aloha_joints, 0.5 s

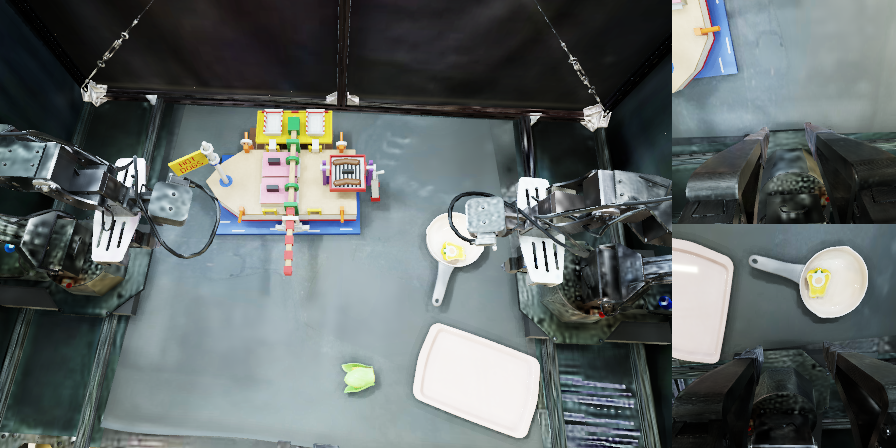R joints -5 -38 34 1 83 -4, 13 -276 233, 1 16 -99, 100 0 1, 47. L joints 0 -38 32 0 84 -1, 8 276 238, -1 -17 -98, -100 0 1, 28. Camera -208 -18 899, 35 2 -94, 6 -100 0
[-0.004, -0.657, 0.566, 0.003, 1.465, -0.014, 0.44, -0.090, -0.670, 0.602, 0.013, 1.453, -0.074, 0.74]

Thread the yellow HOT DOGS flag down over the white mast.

[-0.004, -0.651, 0.569, 0.003, 1.464, -0.012, 0.45, -0.090, -0.670, 0.602, 0.013, 1.453, -0.074, 0.75]
